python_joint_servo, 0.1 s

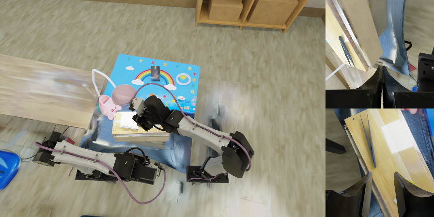R joints 54 82 60 -18 -11 -7, 210 63 270, 29 73 -62, 92 -38 -2, 34. L joints -100 74 56 -69 -30 5, 55 89 237, 49 -13 -86, -84 22 -50, 0. Camera -145 -34 1086, 47 -1 -89, 2 -100 2
right.servo_j([0.946, 1.428, 1.056, -0.310, -0.200, -0.129])
right.gripper.move(0.034)
left.servo_j([-1.747, 1.286, 0.978, -1.212, -0.524, 0.090])
left.gripper.move(0.000)

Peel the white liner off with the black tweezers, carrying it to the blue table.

right.servo_j([0.972, 1.492, 1.044, -0.151, -0.261, -0.190])
left.servo_j([-1.753, 1.289, 0.979, -1.217, -0.522, 0.094])
